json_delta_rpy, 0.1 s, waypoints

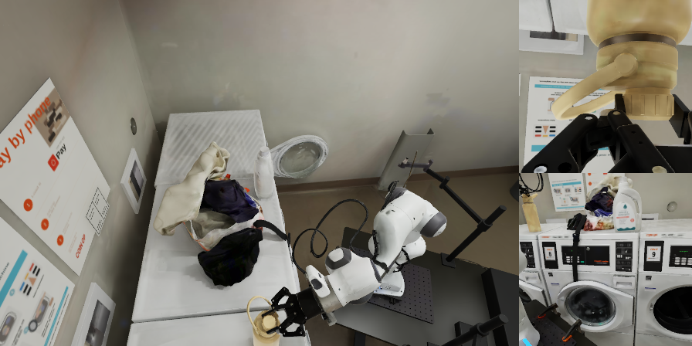R 449 583 280, 73 53 -43, -59 81 -1, 42. Camera 394 829 1170, 22 -66 -72, -95 -32 0

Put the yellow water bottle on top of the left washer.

{"arm": {"position": {"x": 3.6, "y": -3.4, "z": -5.4}, "rotation": {"roll": 0.0, "pitch": 0.3, "yaw": -0.3}, "grip": 0.03}}
